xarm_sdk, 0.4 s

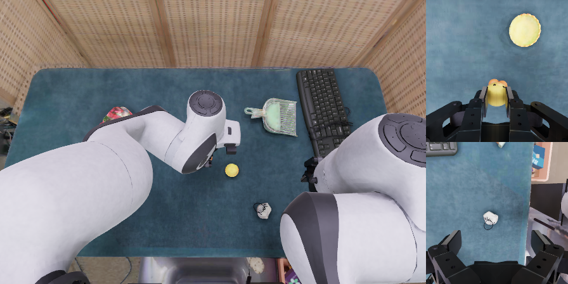R 319 -247 283, -6 -2 -100, -100 -1 6, 85. L 498 -17 72, -1 1 -100, -100 0 1, 21. Camera 243 -35 847, 36 0 -93, -1 -100 0
right.set_servo_cartesian([319.3, -247.0, 283.1, 176.8, -1.2, -89.4])
right.set_gripper_position(849)
left.set_servo_cartesian([497.6, -17.1, 72.3, 179.6, 0.8, -90.2])
left.set_gripper_position(211)

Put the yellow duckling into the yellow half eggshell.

left.set_servo_cartesian([469.1, -70.6, 92.3, 179.7, 0.0, -89.7])
left.set_gripper_position(0)
